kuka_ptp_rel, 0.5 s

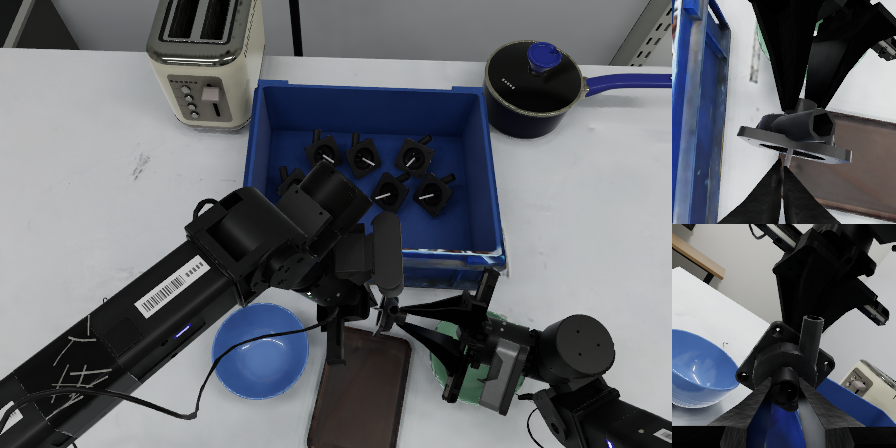R joints 27 75 17 65 -50 -33, 226 -48 156, 23 97 10, 78 -24 58, 17. L joints -42 95 92 -65 19 43, 237 2 174, 1 -48 -88, -100 0 -2, 2. Camera 41 32 776, 44 1 -90, 3 -100 0

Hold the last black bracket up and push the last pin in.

R: PTP_REL {A1 0.02, A2 0.01, A3 0.00, A4 0.00, A5 -0.07, A6 0.00}
R: GRIP(0.0)
L: PTP_REL {A1 0.27, A2 -0.06, A3 -0.02, A4 0.06, A5 0.50, A6 0.09}
L: GRIP(19.7)
